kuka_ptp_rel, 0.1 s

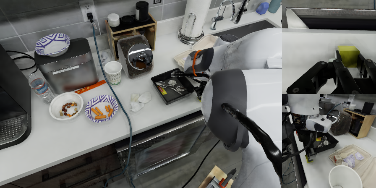R joints -39 19 -15 -120 9 139 -41, 340 -473 27, 0 0 -100, 34 94 0, 30. Camera 165 112 759, 43 -41 -80, -68 -73 0

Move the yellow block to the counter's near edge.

PTP_REL {A1 -0.02, A2 -0.05, A3 0.04, A4 0.01, A5 -0.04, A6 -0.03, A7 0.04}
GRIP(0.0)
